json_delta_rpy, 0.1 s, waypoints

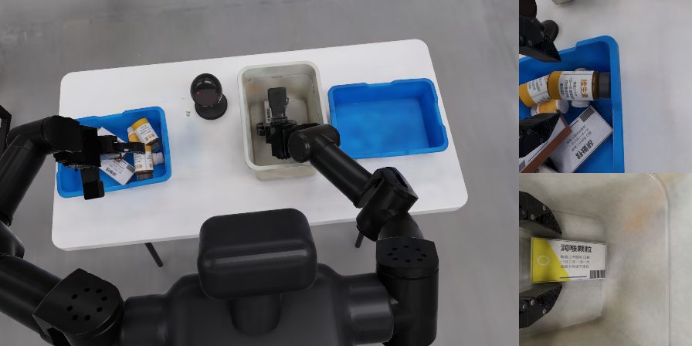R 587 -102 20, 57 0 -82, 0 -100 0, 69. L 502 311 111, 27 -33 -91, 6 94 -32, 69. Camera -43 -14 1296, 35 -2 -94, -10 -100 -2

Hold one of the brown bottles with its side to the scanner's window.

{"right": {"position": {"x": 0.2, "y": 2.2, "z": 23.7}, "rotation": {"roll": 0.0, "pitch": 0.2, "yaw": -0.2}}, "left": {"position": {"x": 5.0, "y": -8.9, "z": -13.5}, "rotation": {"roll": 0.1, "pitch": -0.2, "yaw": 0.0}, "grip": 0.65}}
